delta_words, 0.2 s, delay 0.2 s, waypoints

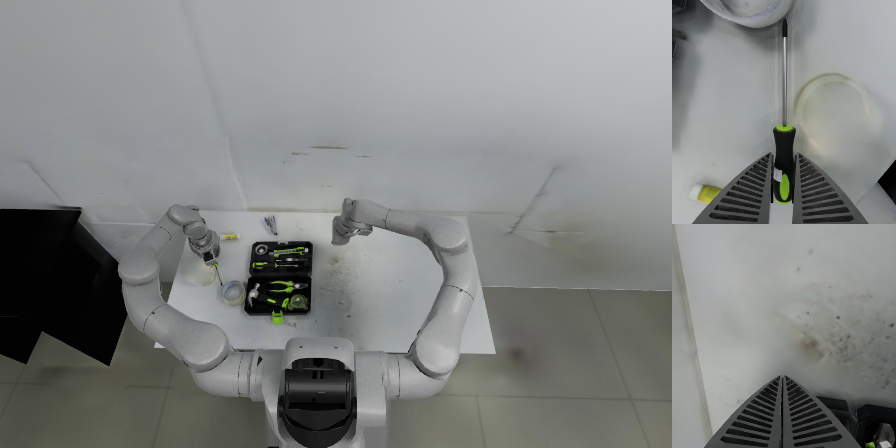R 1 1238 775, -21 95 25, 1 26 -97, 0. L -488 1309 751, -10 98 19, -90 -1 -43, 23. Camera 1353, 0 82 57, 100 -1 0

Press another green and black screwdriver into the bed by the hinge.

R right 0 tipaway 0 L right 57 up 70 near 7 cw 20 tipright 1 close 23
